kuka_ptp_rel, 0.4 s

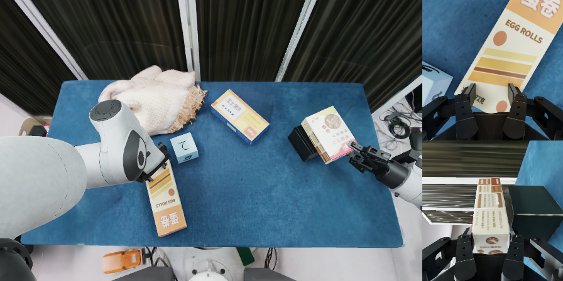R joints -79 44 27 -122 63 100 -113, 461 -432 123, 59 81 0, 2 -1 -100, 41. L joints -6 9 -3 -148 -18 149 93, 400 164 65, -15 -14 -98, -75 67 1, 46. Camera 188 -13 874, 37 0 -93, 1 -100 0

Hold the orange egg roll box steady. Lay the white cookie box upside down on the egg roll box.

R: PTP_REL {A1 -0.56, A2 -2.84, A3 0.55, A4 -1.44, A5 1.04, A6 -1.15, A7 1.07}
R: GRIP(0.8)
L: GRIP(46.3)
